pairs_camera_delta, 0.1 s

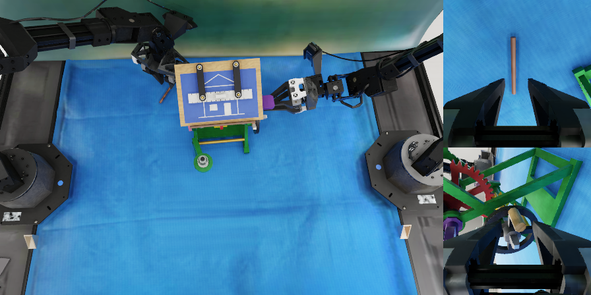R 115 -108 768, -95 19 24, 27 11 96, 35. L -148 -181 840, 1 35 94, 89 43 -16, 26. Camera 771, 0 -36 -93

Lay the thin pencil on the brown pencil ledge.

R: position x=+11 y=-7 z=-5 rotation rx=+0.4 ry=-0.2 rz=+0.6 grip=+1 | L: position x=-3 y=+5 z=+14 rotation rx=-0.4 ry=-0.4 rz=+0.3 grip=-1
